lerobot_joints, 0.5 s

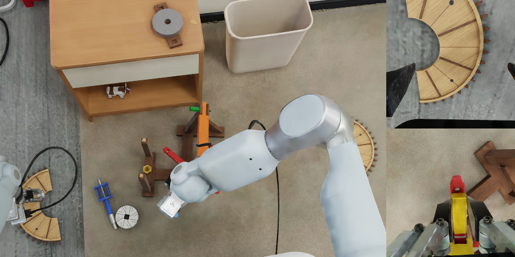R joints 16 86 -103 87 26 -35 -22, 369 70 120, 16 14 -98, 72 66 21, 18. L joints 4 -31 72 -60 74 -46 17, 415 540 87, -1 14 -99, -11 98 14, 99. Camera 97 64 1443, 33 -6 -94, -18 -98 0
{"right_j1.pos": 16.4, "right_j2.pos": 86.0, "right_j3.pos": -102.7, "right_j4.pos": 87.1, "right_j5.pos": 25.7, "right_j6.pos": -34.5, "right_j7.pos": -22.4, "right_grip.pos": 17, "left_j1.pos": 4.5, "left_j2.pos": -31.2, "left_j3.pos": 72.5, "left_j4.pos": -59.7, "left_j5.pos": 73.5, "left_j6.pos": -46.3, "left_j7.pos": 16.5, "left_grip.pos": 98}

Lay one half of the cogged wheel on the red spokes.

{"right_j1.pos": 16.5, "right_j2.pos": 85.8, "right_j3.pos": -103.1, "right_j4.pos": 87.7, "right_j5.pos": 24.9, "right_j6.pos": -35.5, "right_j7.pos": -21.9, "right_grip.pos": 0, "left_j1.pos": 4.5, "left_j2.pos": -31.2, "left_j3.pos": 72.5, "left_j4.pos": -59.7, "left_j5.pos": 73.5, "left_j6.pos": -46.3, "left_j7.pos": 16.5, "left_grip.pos": 98}
